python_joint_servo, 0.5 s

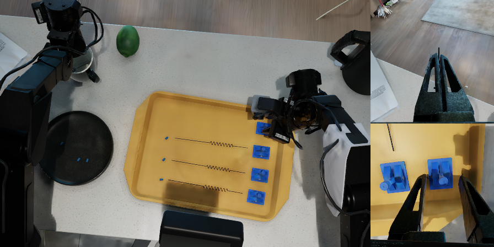R joints 17 140 -115 38 15 -65, 462 -141 60, 6 36 -93, 99 -14 1, 33. L joints 0 127 -101 -24 32 -2, 639 424 256, 80 52 -30, 50 -85 -14, 2. Camera 144 24 1118, 26 4 -96, 17 -99 0
right.servo_j([0.293, 2.437, -2.007, 0.668, 0.263, -1.138])
right.gripper.move(0.033)
left.servo_j([-0.004, 2.223, -1.770, -0.412, 0.550, -0.033])
left.gripper.move(0.002)

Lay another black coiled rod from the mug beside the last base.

right.servo_j([-0.005, 2.291, -1.345, -0.215, 0.800, -0.981])
right.gripper.move(0.060)
left.servo_j([-0.211, 2.107, -1.598, -0.258, 0.334, 0.285])
left.gripper.move(0.000)
